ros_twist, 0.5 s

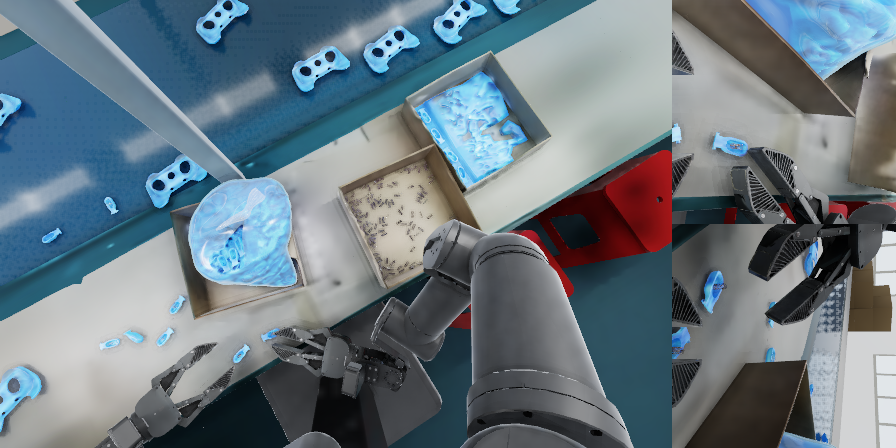R 127 -13 29, 63 75 -17, 77 -64 1, 23. L 152 101 57, 18 -81 -56, -98 -21 0, 55. Camera 188 -196 701, 15 -7 -99, -49 -87 -1

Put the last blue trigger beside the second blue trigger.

right_twist: {linear: {x: 0.014, y: -0.203, z: 0.119}, angular: {x: -0.36, y: 0.38, z: -0.37}}
right_gripper: {position: 0.024}
left_twist: {linear: {x: 0.156, y: 0.156, z: 0.013}, angular: {x: 0.20, y: 0.09, z: 0.61}}
left_gripper: {position: 0.056}
